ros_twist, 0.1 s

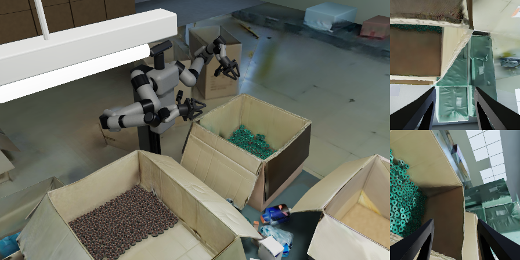R 445 -198 1221, 49 85 -19, 42 -5 91, 47. L 400 247 1200, 73 3 -68, -3 100 0, 42. Base. Camera 1204 -1407 2072, -46 69 -56, 83 55 0

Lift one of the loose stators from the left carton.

right_twist: {linear: {x: 0.000, y: 0.000, z: 0.000}, angular: {x: 0.00, y: 0.00, z: 0.00}}
right_gripper: {position: 0.048}
left_twist: {linear: {x: 0.000, y: 0.000, z: 0.000}, angular: {x: 0.00, y: 0.00, z: 0.00}}
left_gripper: {position: 0.043}
cmd_vel: {linear: {x: 0.047, y: -0.018}, angular: {z: 0.05}}
